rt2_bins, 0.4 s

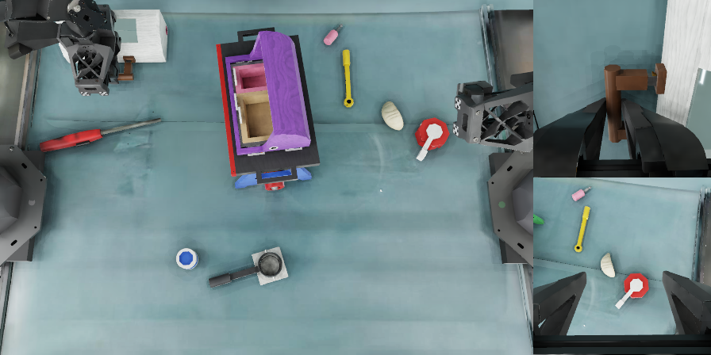R 100 -269 270, 69 13 -71, 18 -98 0, 65. L 237 282 23, -3 1 -100, 100 2 -3, 11. Camera -155 2 783, 26 0 -97, 1 -100 0

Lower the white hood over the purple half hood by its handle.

0 128 128 128 128 128 128 0 130 128 128 128 128 128 255
